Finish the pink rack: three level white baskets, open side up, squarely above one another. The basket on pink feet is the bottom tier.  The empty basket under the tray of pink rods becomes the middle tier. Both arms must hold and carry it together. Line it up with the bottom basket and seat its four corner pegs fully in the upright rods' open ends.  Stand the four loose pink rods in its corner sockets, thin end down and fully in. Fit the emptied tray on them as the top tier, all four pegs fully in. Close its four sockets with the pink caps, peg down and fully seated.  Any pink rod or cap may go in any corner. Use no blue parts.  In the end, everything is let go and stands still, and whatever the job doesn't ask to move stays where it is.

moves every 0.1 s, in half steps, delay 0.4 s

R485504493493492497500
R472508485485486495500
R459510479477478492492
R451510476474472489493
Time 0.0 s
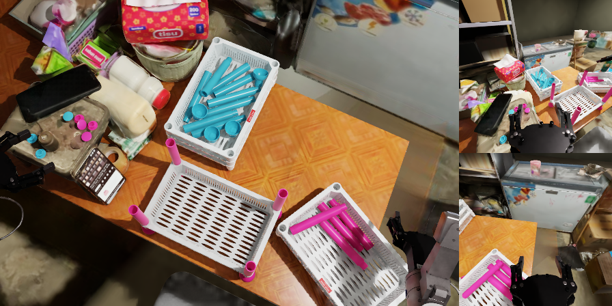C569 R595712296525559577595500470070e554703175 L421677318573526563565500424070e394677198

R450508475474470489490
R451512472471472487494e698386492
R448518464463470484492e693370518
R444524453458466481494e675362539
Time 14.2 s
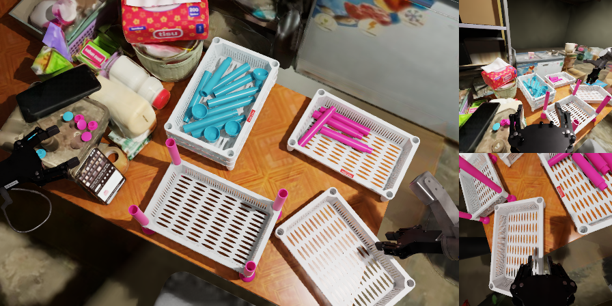C569 R585737289446583513573538557033e610641211 L434681323581514557558488420070e397685206

L686470500498544471500e550544599
L691460484500546476500e551534602
L689452468502548481500e553524602
L681450453506550487500e553516602
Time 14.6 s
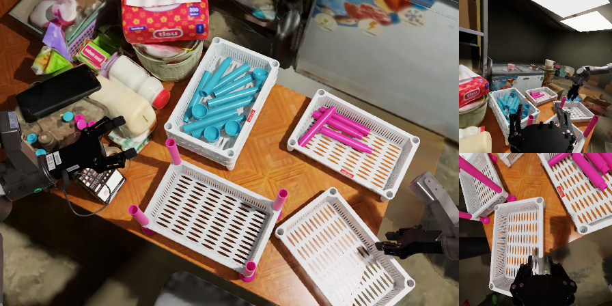C569 R585737289446583513573538557033e610641211 L462681327592494538535473410070e404696220

L669452440508548492500e552506600
L654458431508546497500e548498594
L634466426508542501500e545492586
L613474428511536505500e540486577
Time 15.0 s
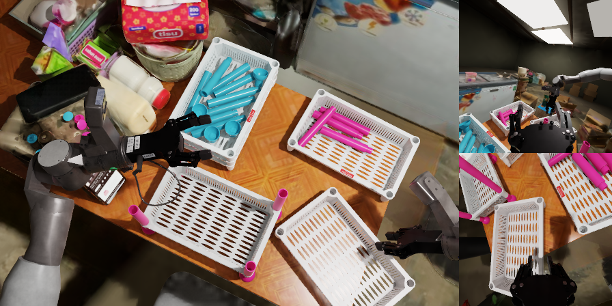C569 R586737289446583513573538557033e610641211 L499674323598480508501470405070e414702239

L591482433510532507500e534484566
L571488444510526507500e528484554
L549494458508518506500e520488539
L528498475505510504500e512492523
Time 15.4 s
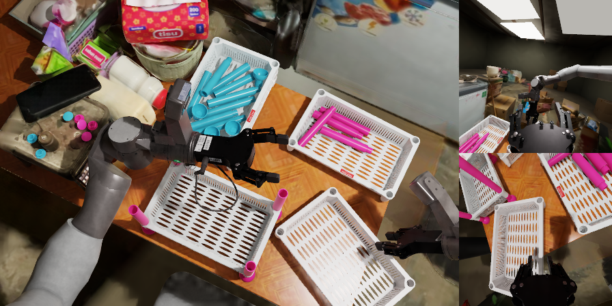C569 R586737289446583513573538557033e610641211 L528666310595479477472475407070e423702256

L513500490e505496509
L503502499
L500502500
hold
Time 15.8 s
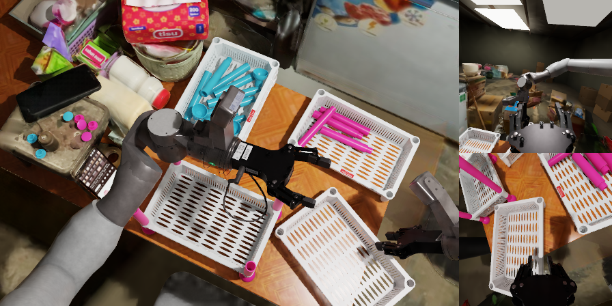C569 R586737289446583513573538557033e610641211 L540664300591484461459479411070e428699266

hold
L504502495e503498503
L516502483501506503500e509496510
L531502466503514503500e517492521
L545502448506518505500e525488528
L557506431508522508500e532484536
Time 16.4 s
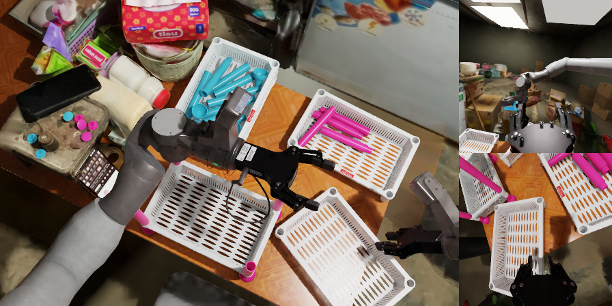C569 R586737289446583513573538557033e610641211 L541664299591485461458479412070e428699267

L564512415510528511500e538478543
L565522402515532515500e544472548
L563534392518534519500e547466552
L556548389521534522500e548458554
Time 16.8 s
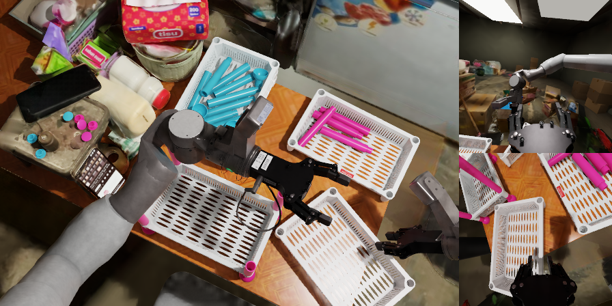C569 R586737289446583513573538557033e610641211 L548666292587489452451480415070e431697271

L546566391525534527500e548452554
L533582396531534529500e551446553
L518596410536532532500e550440551
L504610432539528535500e548434550
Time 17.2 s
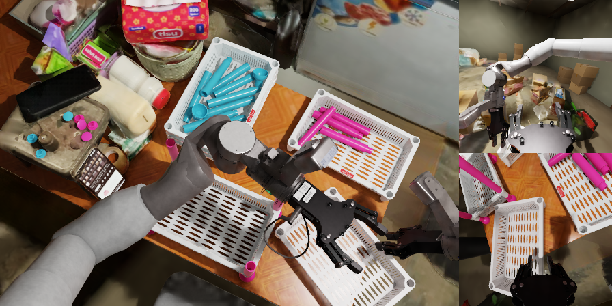C569 R586737289446583513573538557033e610641211 L560671272575504434436481426070e440691280

L491620457541526536500e545430546
L476628485544522535500e543428541
L466628513546520534500e539426535
L459620539546516534500e537428530
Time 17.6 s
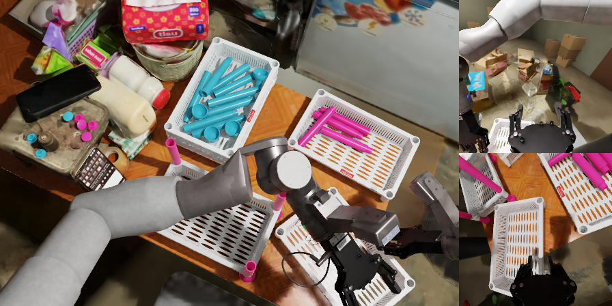C569 R586737289446583513573538557033e610641211 L565689253555534424425481437070e449681290

L454606558546512534500e533430524
L451592575543508530500e527434519
L454576584540506524500e521440516
L457560586537504521500e517446512
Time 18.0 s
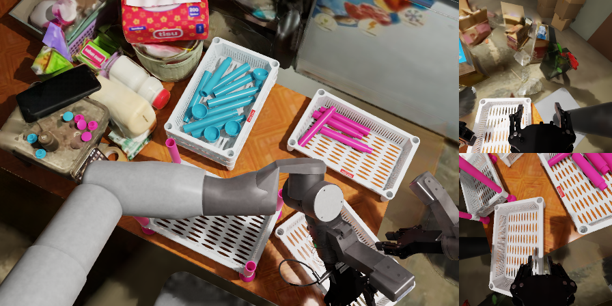C569 R585737289446583513573538557033e610641211 L560714252532566432421480443070e456667298

L464542576529502517500e515456507
L474526558521502512500e511468505
L484514537514502508500e507480503
L493506515505502502500e504492500
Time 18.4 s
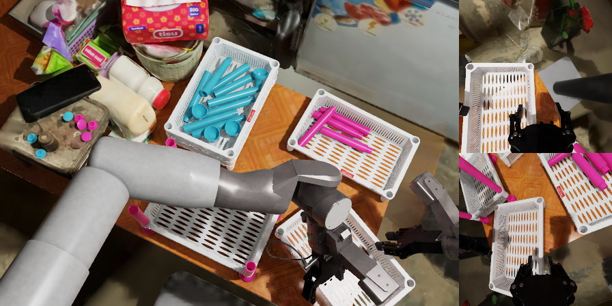C569 R585737289446583513573538557033e610641211 L551731266514587453422481441070e461655301

L500500500
hold
hold
hold
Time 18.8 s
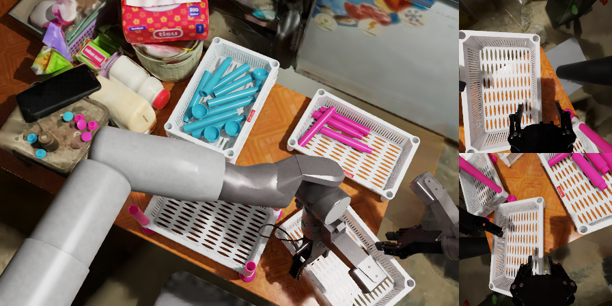C569 R585737289446583513573538557033e610641211 L546736276506593465422482439070e463649302

R496510500500500500492 L502510496500500500460
R493520501500502500492 L501518492500500500460
R491524500500502500495 L500524489500500500466
R491520500 L500520489500500500485
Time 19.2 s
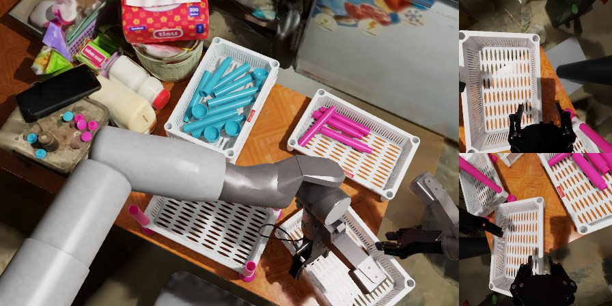C569 R585737289446583513573538557033e610641211 L546736276506593465422483440070e463649302

R493516501 L500518491500500500494
R492516503 L500518489
R492516503 L500518489e511498496
R492516503 L500516491e511496496
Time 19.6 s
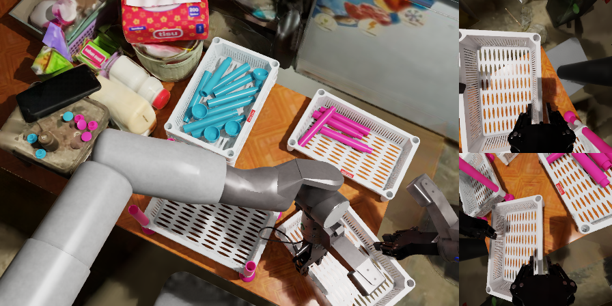C569 R585740288446583514574538556026e610643211 L546739275507593465422483439029e464651302

R495510502 L499510497
R495508502 L502508496
R494508504 L502508495
R495506502 L501506494
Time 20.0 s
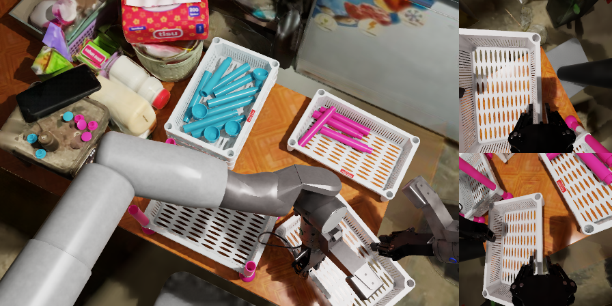C569 R584743288446583514574538556026e609644212 L546743273507593465423483439026e464652301

R497502503 L500502496
R497500503501502498474 L502500496499502502474
R497500503501500498474 L502500496499502502474
R497498501500500500485 L501502498500502500485
